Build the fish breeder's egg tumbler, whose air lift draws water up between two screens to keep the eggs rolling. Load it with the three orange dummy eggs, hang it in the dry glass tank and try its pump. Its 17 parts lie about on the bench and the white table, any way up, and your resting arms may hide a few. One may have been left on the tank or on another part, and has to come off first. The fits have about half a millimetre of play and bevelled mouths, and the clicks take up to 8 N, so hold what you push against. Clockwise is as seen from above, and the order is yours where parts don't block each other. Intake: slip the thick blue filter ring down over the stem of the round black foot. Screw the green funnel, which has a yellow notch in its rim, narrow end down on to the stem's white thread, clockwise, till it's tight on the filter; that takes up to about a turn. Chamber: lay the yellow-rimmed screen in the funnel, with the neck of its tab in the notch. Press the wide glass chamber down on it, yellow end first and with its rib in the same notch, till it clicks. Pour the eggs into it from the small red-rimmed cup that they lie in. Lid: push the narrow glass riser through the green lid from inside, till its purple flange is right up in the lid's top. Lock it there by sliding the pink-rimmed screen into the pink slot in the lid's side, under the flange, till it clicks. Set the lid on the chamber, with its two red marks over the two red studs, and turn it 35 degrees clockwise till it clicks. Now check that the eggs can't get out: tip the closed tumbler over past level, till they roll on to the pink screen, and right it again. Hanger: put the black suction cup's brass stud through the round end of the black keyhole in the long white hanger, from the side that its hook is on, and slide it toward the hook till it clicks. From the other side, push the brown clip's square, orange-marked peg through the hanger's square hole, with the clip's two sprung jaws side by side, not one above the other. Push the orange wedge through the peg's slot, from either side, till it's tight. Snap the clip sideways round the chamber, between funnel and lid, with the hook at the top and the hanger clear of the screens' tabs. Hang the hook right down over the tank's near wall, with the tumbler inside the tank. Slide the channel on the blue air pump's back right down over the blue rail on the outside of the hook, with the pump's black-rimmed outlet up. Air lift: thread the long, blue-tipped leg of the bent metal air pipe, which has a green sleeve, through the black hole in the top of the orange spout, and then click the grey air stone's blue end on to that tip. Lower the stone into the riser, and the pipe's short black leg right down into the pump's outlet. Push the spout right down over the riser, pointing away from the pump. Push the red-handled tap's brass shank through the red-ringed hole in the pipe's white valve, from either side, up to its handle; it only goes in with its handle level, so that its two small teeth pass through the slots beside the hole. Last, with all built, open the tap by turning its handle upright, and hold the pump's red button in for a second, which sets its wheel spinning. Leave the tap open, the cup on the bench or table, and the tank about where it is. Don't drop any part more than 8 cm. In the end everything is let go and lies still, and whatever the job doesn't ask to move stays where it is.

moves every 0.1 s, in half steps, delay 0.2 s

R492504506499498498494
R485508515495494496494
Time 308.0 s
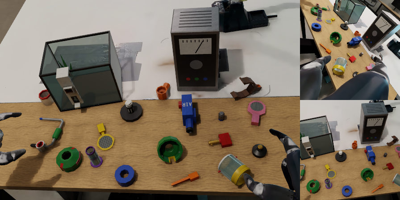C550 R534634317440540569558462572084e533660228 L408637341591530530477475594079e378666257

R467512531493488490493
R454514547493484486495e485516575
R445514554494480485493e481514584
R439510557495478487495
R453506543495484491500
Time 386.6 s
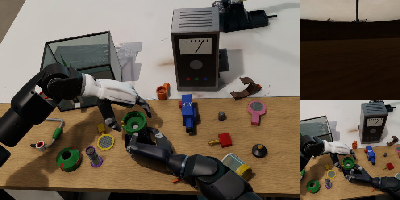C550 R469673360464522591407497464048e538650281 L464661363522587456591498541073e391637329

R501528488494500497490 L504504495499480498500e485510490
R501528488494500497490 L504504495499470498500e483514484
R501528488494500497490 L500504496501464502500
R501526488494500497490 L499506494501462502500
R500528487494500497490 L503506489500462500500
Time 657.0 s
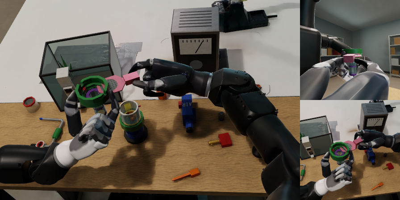C550 R478615357426452453445504583017e542628303 L454612346508412547599503490061e369631325

R478506484502492499490 L506504499
R478506484502492499490 L506502499
R478506484502492499490 L508502498
R477504483502492499490 L508502498
R478504484501492497490 L505502497
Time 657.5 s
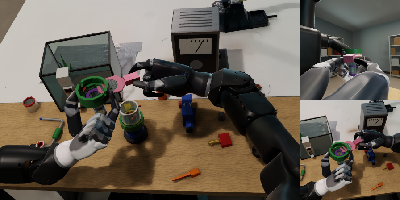C550 R478615357426452453445503583017e542628303 L454613346508412547599503490061e369631325

R478504484501492497490 L505502497
R478504484502494499490 L508502498
R478504484502494499490 L506502499
R478504484502492499490 L508502498
R478504484501492497490 L506502499
R478504484501492497490 L506502499
R481504485501492497490 L504502498
R482504487501492497490 L500502500500500500490
R485504490503490496490
R489504492503488496490
R492504493502490495490
R495502496502492495490
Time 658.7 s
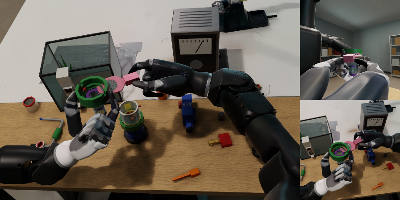C550 R477615357427452451443504582017e542628304 L454613346508412547599503490061e369632325

R495502491503498494490
R493502488504504491490
R492504489501500497490e515496494
R488508490497494504490e495500503
R485508492497488506490
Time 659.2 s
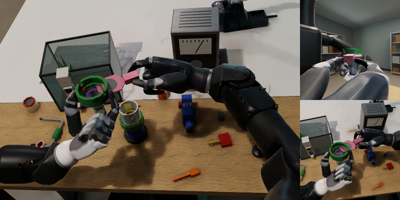C550 R477614357425455451444504583017e542626305 L454612346507412547599503489061e369632325

R481504494497484508490
R479500491502488495490
R477494487509496482490
R480496483508498485490
R480502483503496494490 L506502499
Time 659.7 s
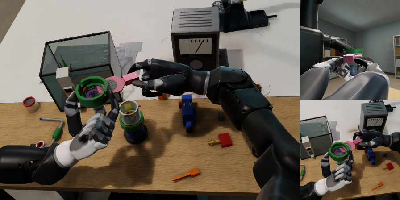C550 R477615357427455449441504581017e540626306 L453612346507412547599502490061e369632325

R478508484499494503490 L506502499
R477510483497494506490 L506502499
R476508484498494505490 L506504499
R476506485501494502490 L506504499
R478504484502492499490 L506502499
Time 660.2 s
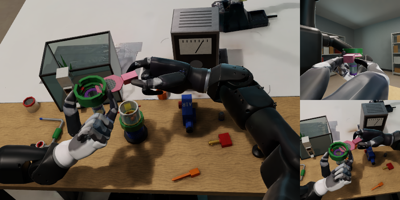C550 R477615357426454451443504582017e542625305 L453612346507412547599502490061e369632325

R478504484502492499490 L506502499
R478504484502492499490 L506502499
R478504484502492499490 L506502499
R478504484502492499490 L506502499
R478504484502492499490 L506502499
R478504484502492499490 L506502499
R478504484502492499490 L506502499
R478504484502492499490 L506502499
R478504484502492499490 L506502499
R478504484502492499490 L506502499
R479504486501492497490 L504500500
R482504487501492497490 L502500499500500500490
R485502490503490496490
R491502491503490496490
R494502492503490494490
R497502495503492494490
